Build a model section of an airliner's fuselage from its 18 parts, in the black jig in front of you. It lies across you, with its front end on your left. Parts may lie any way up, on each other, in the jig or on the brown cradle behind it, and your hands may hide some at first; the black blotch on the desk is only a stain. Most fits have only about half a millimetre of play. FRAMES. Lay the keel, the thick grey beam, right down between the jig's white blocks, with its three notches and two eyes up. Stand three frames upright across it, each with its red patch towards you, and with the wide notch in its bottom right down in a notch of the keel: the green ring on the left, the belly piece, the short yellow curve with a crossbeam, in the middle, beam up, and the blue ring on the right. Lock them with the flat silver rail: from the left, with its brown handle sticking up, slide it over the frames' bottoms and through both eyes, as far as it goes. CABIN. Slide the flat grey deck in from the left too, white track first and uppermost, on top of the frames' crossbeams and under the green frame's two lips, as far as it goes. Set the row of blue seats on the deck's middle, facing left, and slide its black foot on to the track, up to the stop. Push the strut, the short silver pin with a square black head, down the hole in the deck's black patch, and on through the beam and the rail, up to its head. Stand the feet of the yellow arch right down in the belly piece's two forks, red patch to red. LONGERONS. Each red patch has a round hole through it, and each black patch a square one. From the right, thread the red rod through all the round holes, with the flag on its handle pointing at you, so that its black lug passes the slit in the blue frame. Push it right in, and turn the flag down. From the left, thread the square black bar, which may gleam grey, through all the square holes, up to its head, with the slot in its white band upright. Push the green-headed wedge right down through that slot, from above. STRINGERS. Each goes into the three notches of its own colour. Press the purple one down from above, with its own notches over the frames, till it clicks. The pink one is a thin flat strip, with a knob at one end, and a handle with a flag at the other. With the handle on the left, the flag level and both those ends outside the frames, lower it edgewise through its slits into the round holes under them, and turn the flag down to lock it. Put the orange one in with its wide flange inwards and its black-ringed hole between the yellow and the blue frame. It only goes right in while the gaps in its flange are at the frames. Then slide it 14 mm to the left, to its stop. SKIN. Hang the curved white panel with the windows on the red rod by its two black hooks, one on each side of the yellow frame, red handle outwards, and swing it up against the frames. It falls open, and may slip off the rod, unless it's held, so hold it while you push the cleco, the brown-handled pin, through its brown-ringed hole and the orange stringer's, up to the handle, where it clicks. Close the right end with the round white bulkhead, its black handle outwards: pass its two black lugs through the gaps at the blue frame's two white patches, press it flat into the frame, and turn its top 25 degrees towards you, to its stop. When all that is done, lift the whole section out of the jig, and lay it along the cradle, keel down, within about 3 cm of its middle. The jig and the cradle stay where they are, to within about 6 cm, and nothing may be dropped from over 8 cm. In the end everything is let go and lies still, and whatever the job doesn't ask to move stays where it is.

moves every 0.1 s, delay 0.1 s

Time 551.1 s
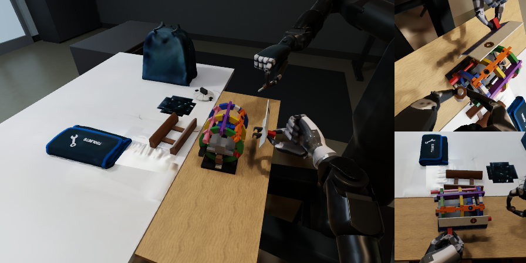C539 R555591417472585455434449445015e623542492 L547608376412514545545496589012e566615271

L495507503
L494506502
L495507502
L497505501e486491502
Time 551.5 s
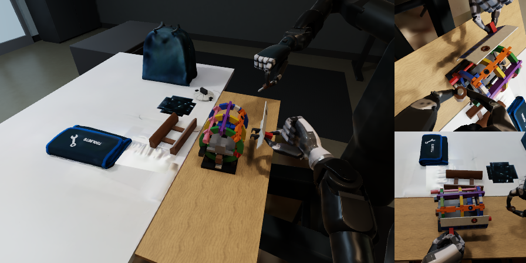C539 R555591417472585455434449445015e623542492 L546610377412513545545497589012e562612271

L499503501e486491502
L498500500
L497500500
L497501500
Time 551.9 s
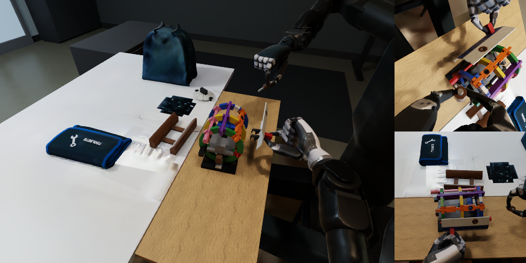C539 R555591417472585455434449445015e623542492 L546611378412513546546497589012e560611272

L498501500
hold
hold
hold
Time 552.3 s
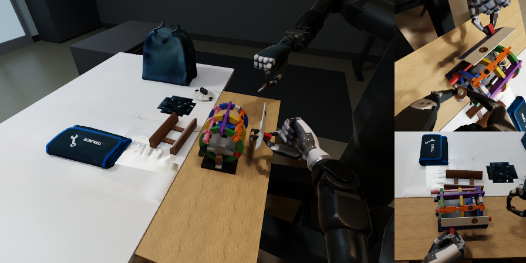C539 R555591417472585455434449445015e623542492 L545611378412513545545497589012e559611272

L497500501
L494500502
L493499502
L493499502500499500492
L493500503e487493505
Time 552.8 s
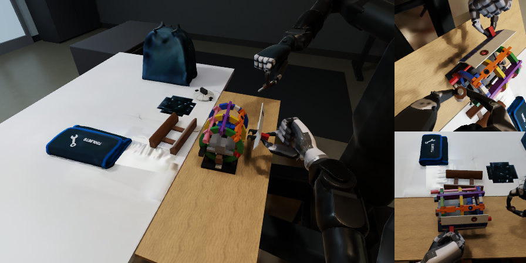C539 R555591417472585455434449445015e623542492 L543612378412514545545497589012e558610272

L495500503e487492505
L494500503499500501492
L493500502
L494500501500499500492
